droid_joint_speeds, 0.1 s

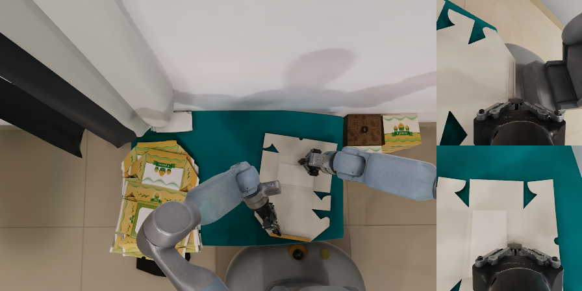R joints 32 73 -108 84 78 -22 -7, 473 -3 11, 11 30 -95, 99 -16 7, 0. L joints -20 -50 96 -88 -59 19 59, 218 85 56, -62 -45 -64, -75 11 65, 2. Camera 339 294 1400, 14 0 -99, 0 -100 0

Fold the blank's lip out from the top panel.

[0.00, 0.00, 0.00, 0.00, 0.00, 0.00, 0.00, 1.00, -0.03, -0.17, 0.00, 0.28, -0.15, 0.14, 0.43, 1.00]
